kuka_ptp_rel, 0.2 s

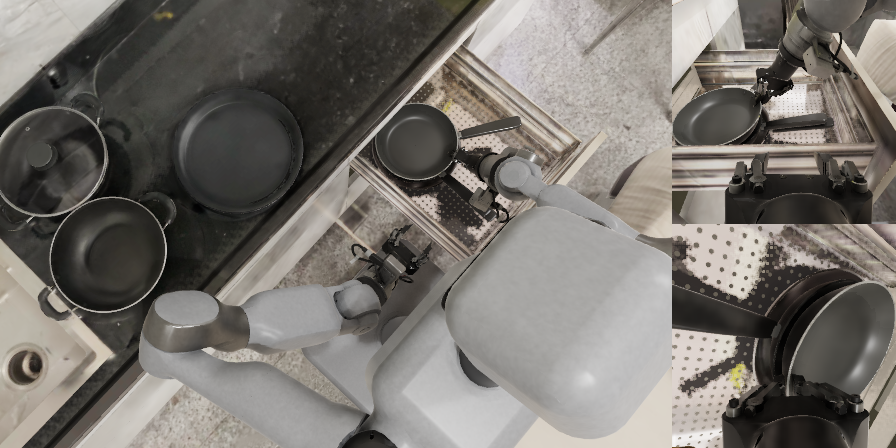R joints -114 62 48 117 -80 7 -37, 239 -423 166, 52 -16 -84, 83 35 45, 8. L joints 159 78 -70 -121 -69 -5 -29, 160 -183 279, -1 -80 -60, -100 1 0, 56. Camera 171 96 1491, 12 -13 -98, -74 -67 0

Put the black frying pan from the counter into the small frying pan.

R: PTP_REL {A1 0.28, A2 0.04, A3 -0.34, A4 -0.44, A5 -0.22, A6 -0.10, A7 0.19}
R: GRIP(0.0)
L: GRIP(56.1)
